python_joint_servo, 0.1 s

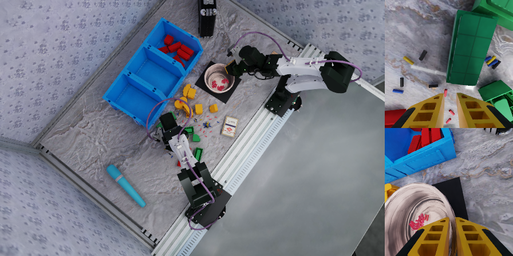R joints 12 60 19 -5 -2 24, 274 -238 65, 67 18 -72, -6 -95 -30, 6. L joints -29 95 53 -45 0 -45, 248 174 27, 4 -3 -100, 30 -95 4, 14. Camera 87 285 1290, 11 -16 -98, -79 -61 1
right.servo_j([0.209, 1.043, 0.340, -0.083, -0.040, 0.415])
right.gripper.move(0.006)
left.servo_j([-0.499, 1.659, 0.933, -0.785, -0.002, -0.791])
left.gripper.move(0.014)

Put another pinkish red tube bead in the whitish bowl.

right.gripper.move(0.002)
left.servo_j([-0.501, 1.674, 0.918, -0.784, 0.003, -0.834])
left.gripper.move(0.015)
